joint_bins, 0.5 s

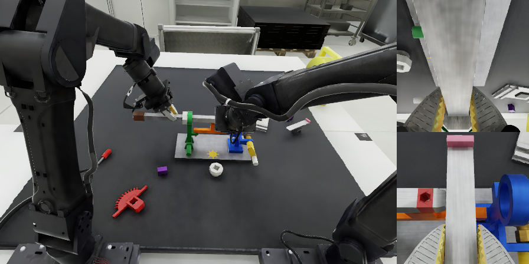R joints 46 89 53 -19 29 35, 327 -56 147, 71 0 -71, 1 -100 0, 20. L joints -8 111 85 -58 31 -103, 361 110 138, 0 -53 -85, 100 1 0, 16. Camera -155 38 522, 76 -1 -65, 2 -100 4

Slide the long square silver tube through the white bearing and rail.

128 127 126 130 128 129 0 128 128 128 128 129 128 0
